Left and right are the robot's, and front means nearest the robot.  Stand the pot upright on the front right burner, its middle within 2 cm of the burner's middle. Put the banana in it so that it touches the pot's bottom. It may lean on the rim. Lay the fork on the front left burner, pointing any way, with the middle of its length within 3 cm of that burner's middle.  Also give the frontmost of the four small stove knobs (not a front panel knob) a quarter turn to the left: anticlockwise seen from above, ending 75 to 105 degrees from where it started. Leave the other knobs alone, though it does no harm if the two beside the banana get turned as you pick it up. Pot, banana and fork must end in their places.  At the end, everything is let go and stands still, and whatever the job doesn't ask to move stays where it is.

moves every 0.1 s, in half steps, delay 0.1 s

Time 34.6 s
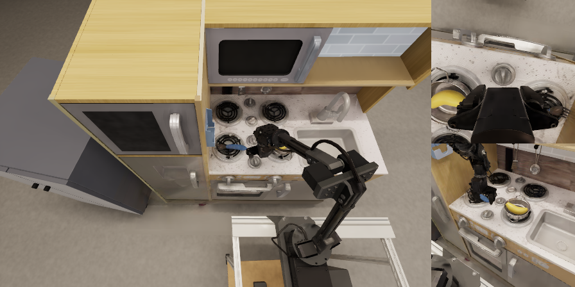C565 R537671319501600499599499515049

hold
hold
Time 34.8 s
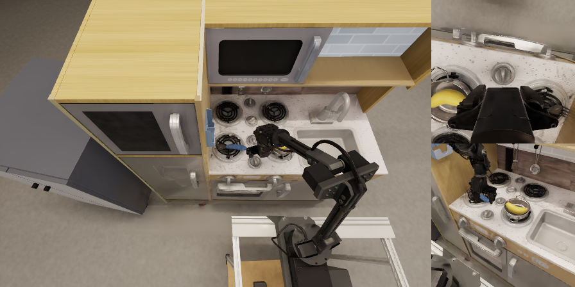C565 R537671319501600499599500515049

hold
hold
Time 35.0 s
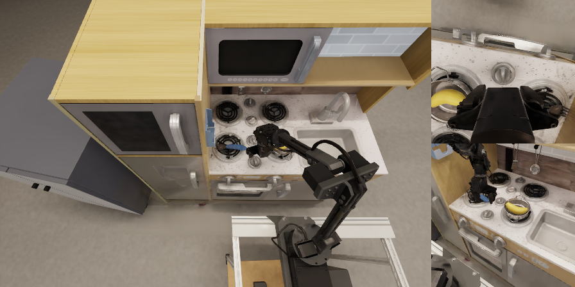C565 R537671319501600499599500515049

hold
hold
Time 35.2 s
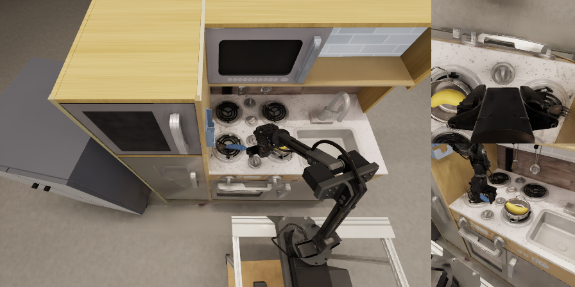C565 R537671319501600499599500515049

hold
hold
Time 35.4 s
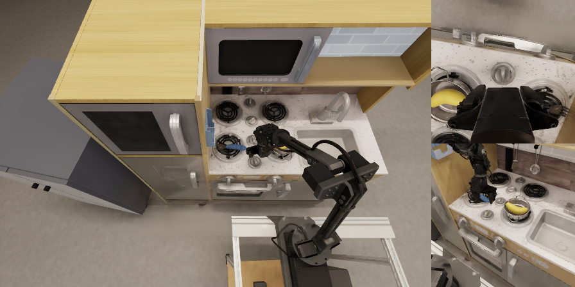C565 R537671319501600499599500515049

hold
hold
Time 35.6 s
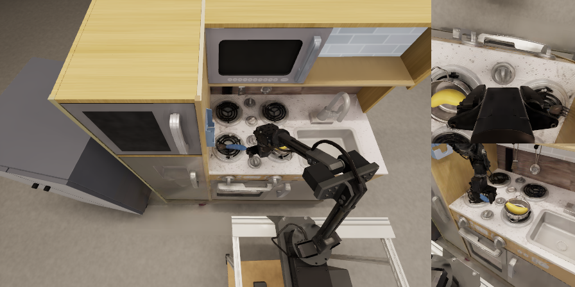C565 R537671319501600499599500515049

hold
hold
